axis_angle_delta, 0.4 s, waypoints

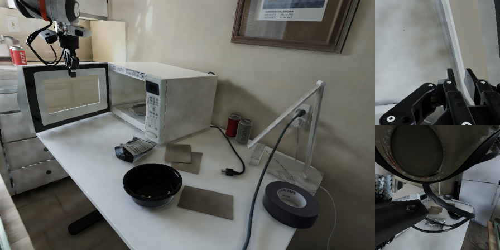R 436 487 271, 4 16 -99, 5 99 16, 21. Camera 76 -520 454, 71 59 -37, 67 -74 10

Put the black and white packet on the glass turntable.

position: 0.7 -6.3 -2.6; rotation: -0.92 -0.08 0.38 12.0; gripper: 3.2
